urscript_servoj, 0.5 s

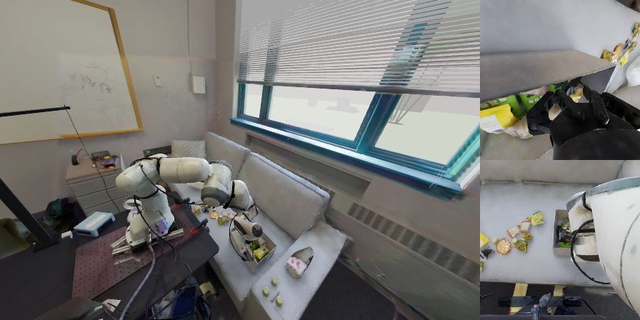R joints -53 77 18 -96 31 155 -71, 460 -205 82, 19 51 -84, 6 85 53, 44. Camera -73 -677 1075, 62 64 -45, 74 -67 6
servoj([-0.9198, 1.3470, 0.3109, -1.6762, 0.5347, 2.7071, -1.2315])
rq_move(117)

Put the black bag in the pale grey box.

servoj([-0.9141, 1.3411, 0.3000, -1.6781, 0.5238, 2.6918, -1.2203])
